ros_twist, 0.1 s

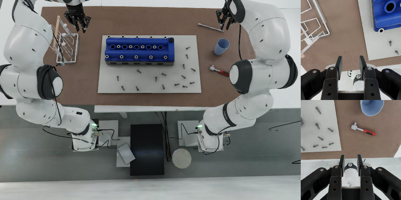R 481 -421 322, -32 -2 -95, -2 -100 3, 27. L 478 364 305, -22 11 -97, -25 -97 -6, 33. Camera -181 -22 1149, 29 0 -96, 0 -100 0

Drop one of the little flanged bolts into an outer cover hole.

right_twist: {linear: {x: -0.038, y: 0.098, z: -0.094}, angular: {x: 0.05, y: 0.27, z: -0.06}}
right_gripper: {position: 0.027}
left_twist: {linear: {x: -0.071, y: -0.094, z: -0.041}, angular: {x: 0.17, y: 0.11, z: -0.42}}
left_gripper: {position: 0.034}
